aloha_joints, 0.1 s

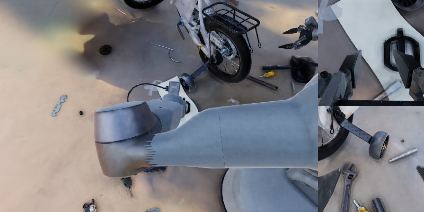R joints -115 52 58 95 30 0 -38, 288 -451 218, 73 31 -61, 38 -92 -2, 101. L joints -2 -46 96 -90 -75 5 -11, 421 122 95, 36 -41 -84, -75 -66 0, 44. Camera 109 472 956, 35 -29 -89, -65 -76 0
[-0.037, -0.796, 1.668, -1.564, -1.315, 0.087, -0.187, 0.44, -2.003, 0.900, 1.015, 1.652, 0.531, -0.006, -0.672, 1.00]

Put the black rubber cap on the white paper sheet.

[-0.046, -0.818, 1.662, -1.502, -1.421, 0.115, -0.222, 0.43, -2.003, 0.900, 1.015, 1.652, 0.531, -0.006, -0.672, 1.00]
